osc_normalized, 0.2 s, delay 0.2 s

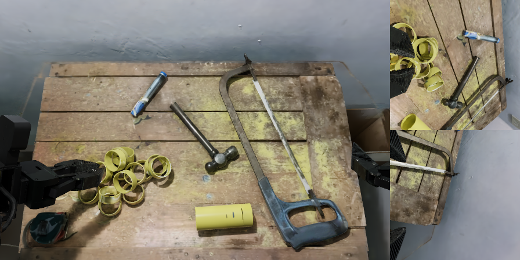R 382 -335 201, 79 20 -57, 26 -97 2, 95. L 369 208 109, 33 -60 -73, -56 -75 36, 18. Camera 173 16 823, 36 -3 -93, -7 -100 0

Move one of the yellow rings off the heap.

[0.000, 0.000, 0.000, 0.000, 0.000, 0.000, -1.00, 0.052, -0.088, -0.115, -0.009, -0.004, -0.013, 0.62]
